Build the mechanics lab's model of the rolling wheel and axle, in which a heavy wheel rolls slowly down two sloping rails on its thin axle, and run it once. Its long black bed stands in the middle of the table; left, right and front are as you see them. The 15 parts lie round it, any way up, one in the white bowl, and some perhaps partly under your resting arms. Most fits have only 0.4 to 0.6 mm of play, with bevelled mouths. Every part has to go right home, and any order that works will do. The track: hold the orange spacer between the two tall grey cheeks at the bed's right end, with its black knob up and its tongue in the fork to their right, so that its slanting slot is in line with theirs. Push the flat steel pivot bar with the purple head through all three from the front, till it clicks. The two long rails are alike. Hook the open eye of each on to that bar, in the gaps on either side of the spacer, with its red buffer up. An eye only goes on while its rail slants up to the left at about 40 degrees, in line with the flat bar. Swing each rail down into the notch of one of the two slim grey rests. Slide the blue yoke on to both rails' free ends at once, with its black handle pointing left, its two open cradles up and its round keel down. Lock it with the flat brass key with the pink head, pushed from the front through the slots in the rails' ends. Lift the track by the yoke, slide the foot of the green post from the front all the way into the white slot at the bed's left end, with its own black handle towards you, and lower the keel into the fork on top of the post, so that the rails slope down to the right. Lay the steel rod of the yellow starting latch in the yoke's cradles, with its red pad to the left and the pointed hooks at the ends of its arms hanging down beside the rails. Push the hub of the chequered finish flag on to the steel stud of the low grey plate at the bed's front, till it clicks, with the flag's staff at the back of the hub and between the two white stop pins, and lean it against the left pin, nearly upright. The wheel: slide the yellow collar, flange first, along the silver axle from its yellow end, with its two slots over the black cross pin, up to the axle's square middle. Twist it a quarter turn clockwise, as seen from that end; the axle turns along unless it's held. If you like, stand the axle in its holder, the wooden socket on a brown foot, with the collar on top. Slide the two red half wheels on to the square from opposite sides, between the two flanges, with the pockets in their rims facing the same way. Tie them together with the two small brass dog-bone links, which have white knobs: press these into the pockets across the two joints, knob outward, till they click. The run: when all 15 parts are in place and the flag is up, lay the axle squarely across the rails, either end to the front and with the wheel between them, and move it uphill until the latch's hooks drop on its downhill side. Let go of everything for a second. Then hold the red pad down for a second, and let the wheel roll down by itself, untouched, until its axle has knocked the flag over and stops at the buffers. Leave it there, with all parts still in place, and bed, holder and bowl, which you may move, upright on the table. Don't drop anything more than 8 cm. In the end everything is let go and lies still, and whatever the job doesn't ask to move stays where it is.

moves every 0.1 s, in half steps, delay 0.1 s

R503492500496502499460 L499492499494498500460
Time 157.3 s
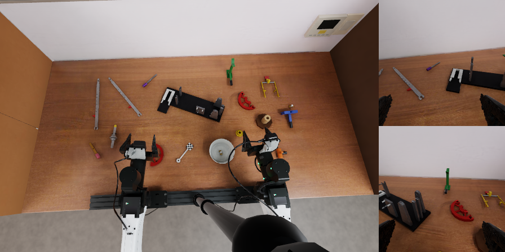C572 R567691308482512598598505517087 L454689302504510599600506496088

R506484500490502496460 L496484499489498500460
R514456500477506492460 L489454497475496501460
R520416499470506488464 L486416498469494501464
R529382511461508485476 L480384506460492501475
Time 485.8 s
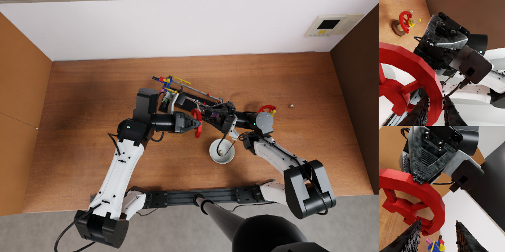C572 R511658313402486512518427566033 L510656302595531507532410472013

R485502507
R483502509
R486502509
R489504509
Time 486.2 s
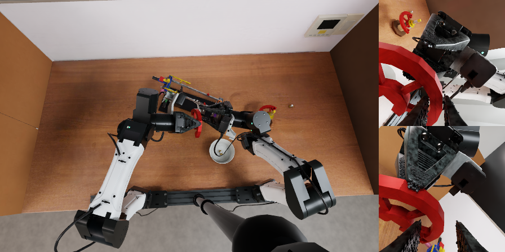C572 R509658313402486513519427566033 L510656302595532507532410472013

R489506506
R490506505
R493508504
R494508503
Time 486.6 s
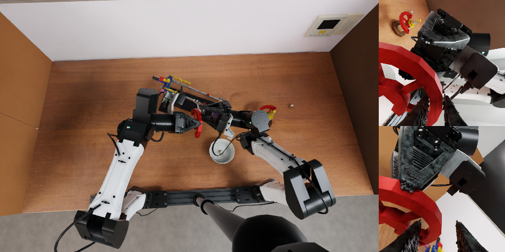C572 R508658314402486514520427565033 L510656302595532507532410472013

R496508502
R496508502
R496508502
R497508500
R500504500
R500502500
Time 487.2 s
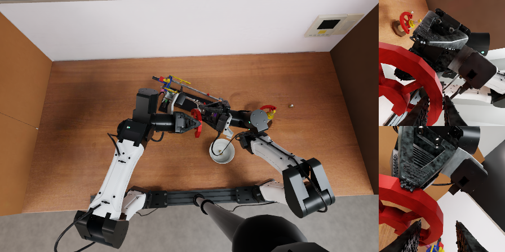C572 R507658314402486514519428566033 L510656302595532508533410472013

hold
R499502499500498500467
R500502497500498500467
R501500499501498501488
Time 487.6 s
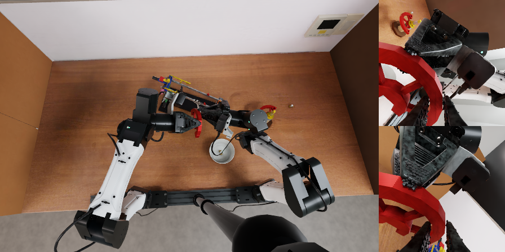C572 R507659314402487514519427566013 L510656302595532508532410472013

R501498499500498500488
R501500499499498501488
hold
hold
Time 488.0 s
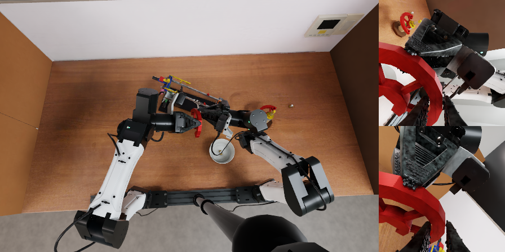C572 R507659315402486513519427566013 L510656302594532508533410472013

hold
hold
L500502500499502499514
L500500500499502499512
L500502500499502499509
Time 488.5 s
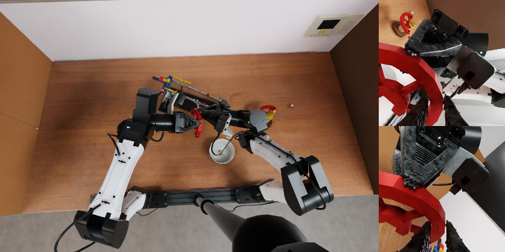C572 R507659314402486512518428567013 L510656302595531507532410472023

hold
hold
hold
hold
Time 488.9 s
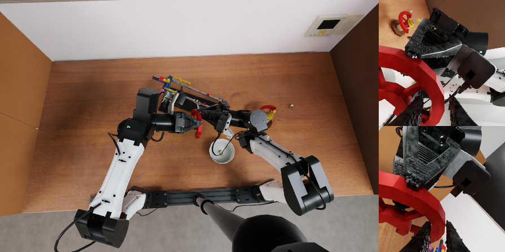C572 R507659314402486512518428567013 L510657302595531506532409472023

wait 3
R507494510500506500490
R516488518497508500490
R538470539492516500490
R558448558489524503490
R579436588482536508490 L492486500
R589440609471546511490 L482474499
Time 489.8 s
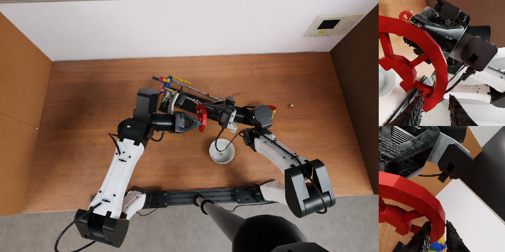C572 R515656323404489524525434570013 L509657301595532506532409474023

R602460627461554515490 L499470521516508504500
R610470632459558517490 L521468542534518508500
R621482628458562518490 L564512558546528510500
R631496627457564520490 L596552564554532513500
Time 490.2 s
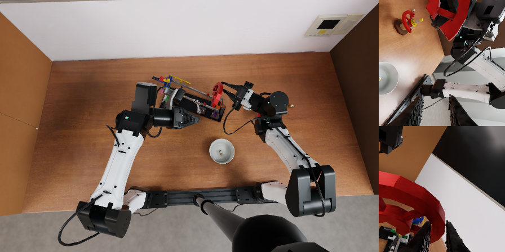C572 R532653343416493554550452572013 L510656307594534503533412467023

R642502618458564521490 L622582555554532516517
R650502609461564524490 L626590548551528516517
R657504593462566525490 L627588535551526513509
R662506582465566525490 L631588528553524511500
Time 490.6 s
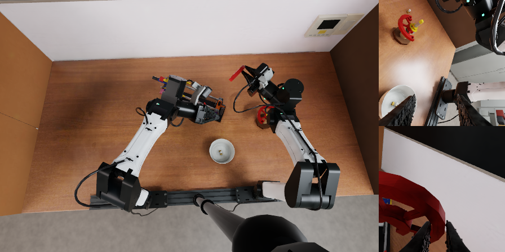C572 R556656360440503580577474559013 L531673314591540493528425441040

R669506566467566524490 L632588515553522509500
R673508556469566523490 L633590505551522507500
R676510538471566525490 L630592491550520506500
R678512528474566525490 L630596482548520504500
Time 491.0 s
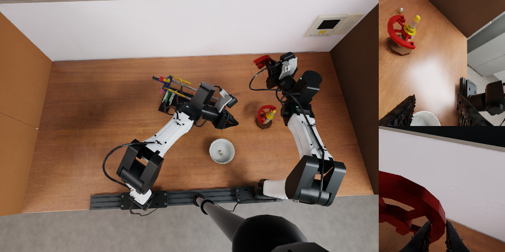C572 R583661369470517594595493531013 L553690314589544489519442421040

R674526508470566529490 L620588473544518503500
R670538496467566532490 L612584469542516502500
R639570472456562541490 L584556478535510500500
R613594456448558549490 L562532487528506499500
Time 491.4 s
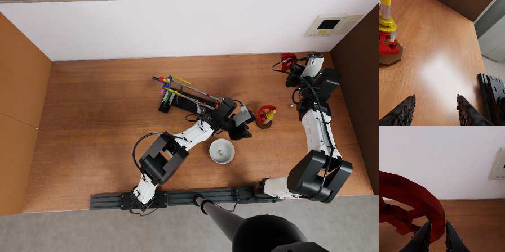C572 R610671367500539592599511495013 L570707306587548485508457410040

R579610434442554558490 L538504503520502497500
R562610423441554562490 L527490512515498495500
R544600407442558564490 L522484512513496495500
R534590397442560561490 L520486511511496497500
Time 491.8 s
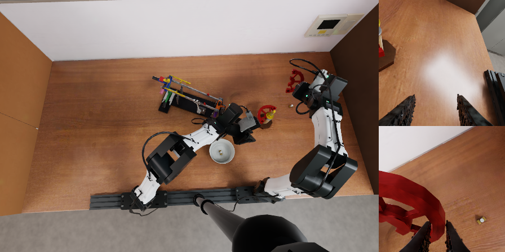C572 R620694351505575566585532458013 L572709305587548486507462408040

R520574389443562557490 L517488511508498497500
R511560389443562554490 L517486511508498497500
R498544388443562548490 L516490507507498498500
R493534388445560544490 L511494503
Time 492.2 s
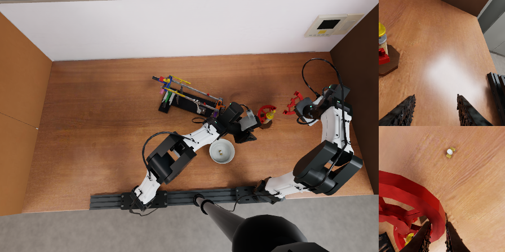C572 R619707328493595531555530422013 L573708307587548489507464407040

R481526404447554538490 L507500498
R472524419450548532490
R462530453460536522490
R454536473468526516490
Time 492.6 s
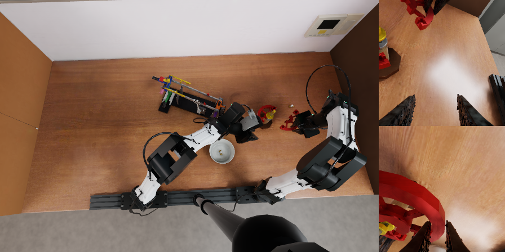C572 R614711312479598505530512405013 L574708307587548489508465407040

R454536490475518512490
R449538493478510512490
R453532497482508510490
R458526501486506509490
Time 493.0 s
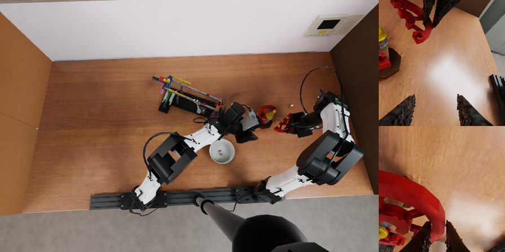C572 R609715313475597498524504403013 L574708307587548490508465407040

R466518504490506507490
R470516505492504506490
R477512503494504506490
R482510502496502504490
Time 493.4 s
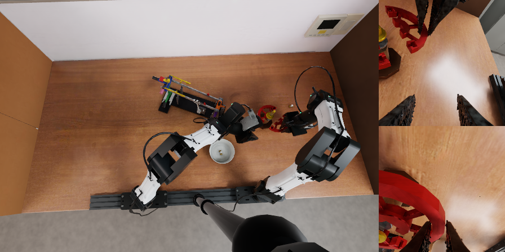C572 R605716314475597495523501403013 L574708307587548490508465407040

R486508500
R487508499
R489508497
R489508497
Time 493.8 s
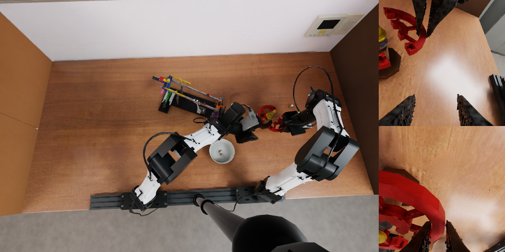C572 R605717315475597495523501403013 L574708307587548490508465406040

R489508497
R490506496
R493506496
R494504497
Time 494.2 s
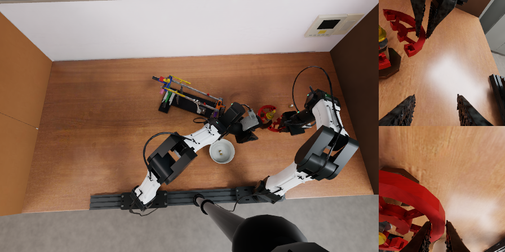C572 R604717315474596494523500403013 L574708307587548490508465406040

R494504497
R494502497
hold
hold
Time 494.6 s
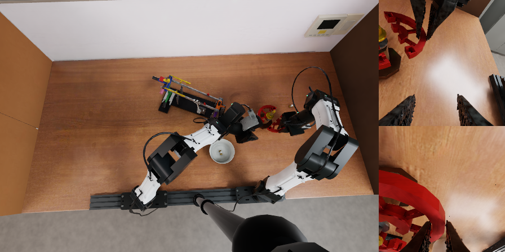C572 R604718314473596493523499403013 L574708307587548490508465406040

hold
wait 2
R499498501
R497498503499498499490
R493496507497494497490
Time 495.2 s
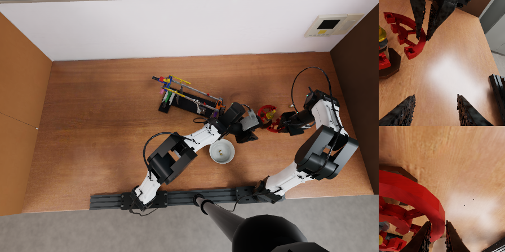C572 R603718315473596493523500403013 L574708307587548490508465406040

R493496513498492496490
R499494513498494496490
R505492513500496494490
R507490515500496494490
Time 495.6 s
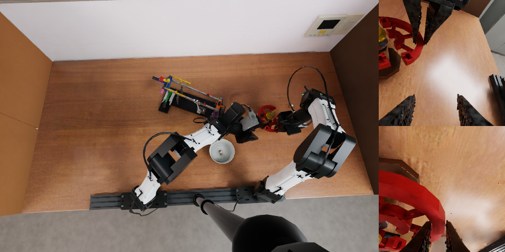C572 R600718315473596491526499403013 L574708307587548490508465406040

R509488517501496493490
R510490515501496493490
R512490511501498493490
R512490511501498493490
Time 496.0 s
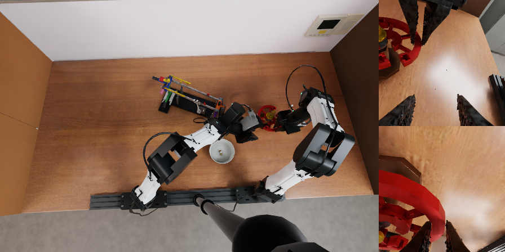C572 R600718316473596491528498404013 L574708307587548490508465406040

R512490511500498494490
R512490511
R510492510
R506496506
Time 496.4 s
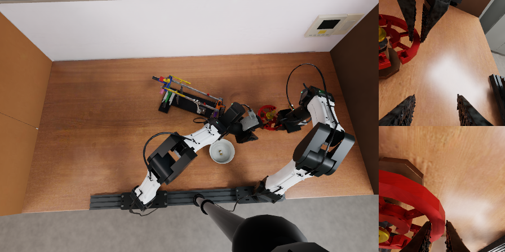C572 R601717317474596491528499404013 L574708307587548490508465406040

R504498501
hold
hold
hold
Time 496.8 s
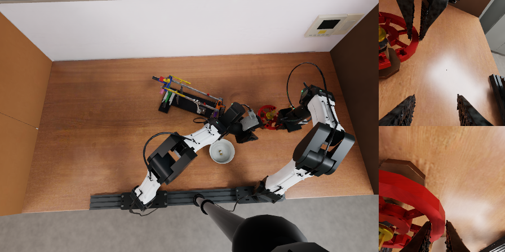C572 R601717317475596491528498404013 L574708307587548489508465407040

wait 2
R499500501
R496500504
R494500506
R492500506
R492500506
R493500507
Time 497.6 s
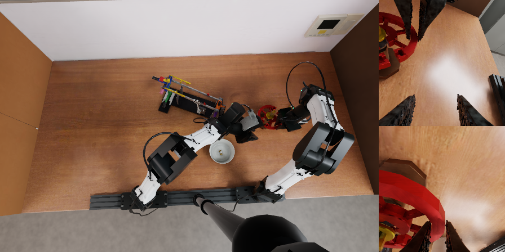C572 R601717318476597490529497404013 L574708307587548489508465407040

R493500507
R494500506
R494500503
R496500502
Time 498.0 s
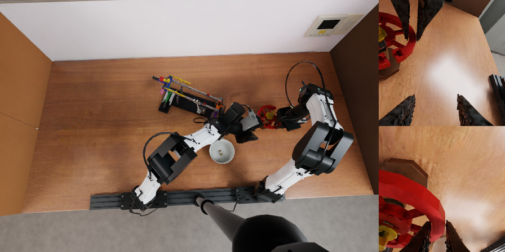C572 R600717319476597490529497404013 L574708307587548489508465407040

hold
R500502503503498503490
R503502503504496501490
R497502506
R493502507
R493502507
R492502509
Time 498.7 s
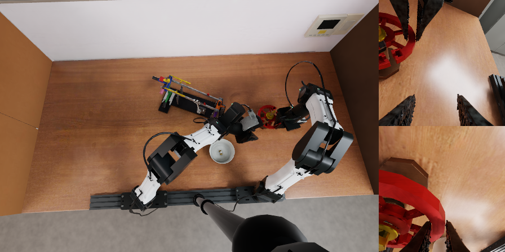C572 R600717319476597490529497404013 L574708307587548489508465407040

R492502509
R492502512
R493502510
R493502510
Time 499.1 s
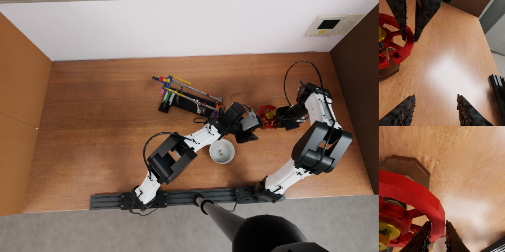C572 R599717319476597490530497405013 L574708307587548489508465407040

R493502507
R494502506
R496502504
R496502504
R496502504
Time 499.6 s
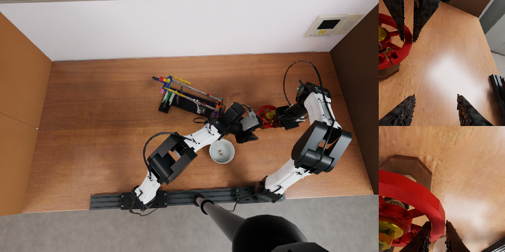C572 R599717320476597490530498405013 L574708307587548489508465407040

R497502503
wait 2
R499500501500500503514
R499500501500500503512
R499500501501500501509
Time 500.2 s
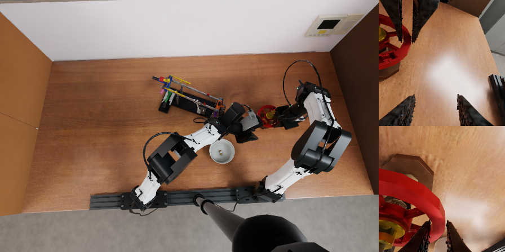C572 R598717320475596490530498405024 L574708307587548489508465407040

hold
R504498498
R503498497
R503498497
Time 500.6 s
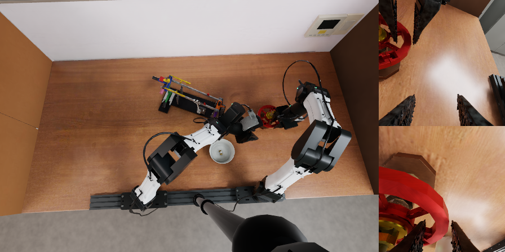C572 R598717321475596491530499405024 L574708307587548489508465407040

R503498497
R503498497
R503498497
R503498497
R503498497
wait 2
R500492500
R500488500503500497500
R503472506510500495500
R504456507515500493500
R519444509517502488500
R533440515515506484500
R563450524507512479500
